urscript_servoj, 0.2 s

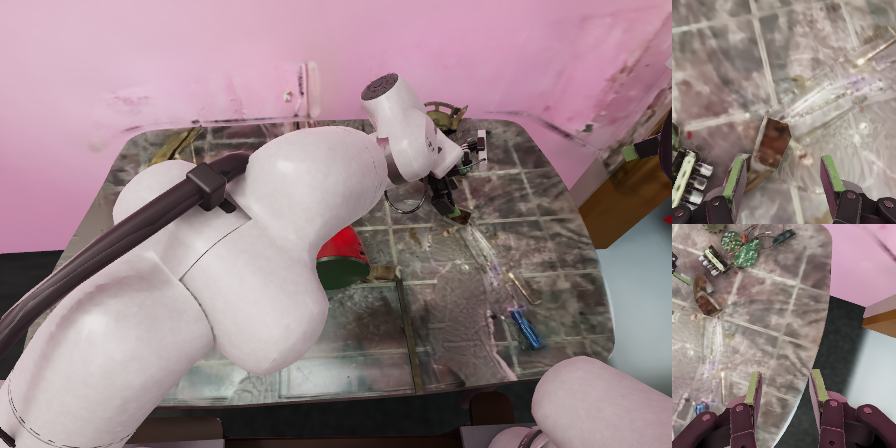R joints -49 -18 17 -139 35 131 -74, 459 -538 307, 39 16 -91, 38 -92 0, 45. L joints 125 -50 -165 -80 -59 135 94, 511 -282 90, -11 -55 -83, -99 15 3, 66. Camera 5 9 855, 51 -4 -86, -5 -100 1
servoj([-0.8496, -0.3217, 0.2882, -2.4333, 0.6046, 2.2918, -1.2952]) # right
rq_move(128) # right
servoj([2.1776, -0.8706, -2.8850, -1.4015, -1.0360, 2.3535, 1.6451]) # left
rq_move(69) # left

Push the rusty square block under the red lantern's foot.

rq_move(127) # right
servoj([2.2371, -1.0125, -2.8871, -1.1961, -1.0649, 2.1972, 1.8131]) # left
rq_move(70) # left
